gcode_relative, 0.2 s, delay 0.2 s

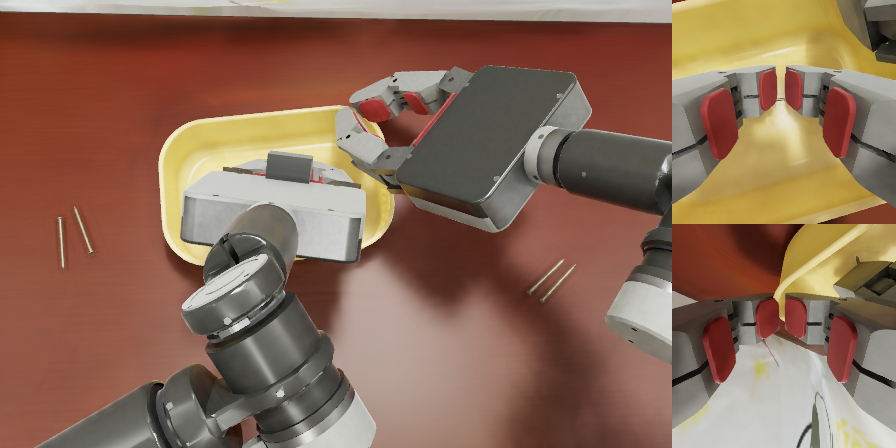R 634 52 58, 47 52 -71, -74 67 0, 9. L 582 112 16, 48 -9 -87, -21 -98 -1, 17. Camera 313 112 769, 27 -5 -96, -6 -100 3

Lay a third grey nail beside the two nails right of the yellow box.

T2 G91 G1 X-0.8 Y1.2 Z-0.2 A-0.5 B0.1 C1.4 S17.1
